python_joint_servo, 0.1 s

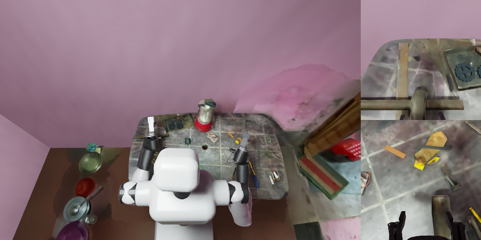R joints -16 18 19 -124 90 67 -75, 348 -373 81, 44 -18 -88, -46 -89 -5, 70. L joints -7 10 14 -107 -62 65 60, 477 203 76, 57 6 -82, 12 -99 1, 61. Camera -165 -9 1294, 54 2 -84, 0 -100 -2
right.servo_j([-0.281, 0.308, 0.325, -2.165, 1.563, 1.174, -1.303])
right.gripper.move(0.070)
left.servo_j([-0.117, 0.181, 0.237, -1.870, -1.082, 1.133, 1.041])
left.gripper.move(0.061)

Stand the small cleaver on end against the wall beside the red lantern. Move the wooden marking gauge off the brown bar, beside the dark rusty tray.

right.servo_j([-0.320, 0.502, 0.301, -2.128, 1.797, 1.063, -1.391])
left.servo_j([-0.122, 0.191, 0.244, -1.868, -1.092, 1.129, 1.047])
left.gripper.move(0.060)
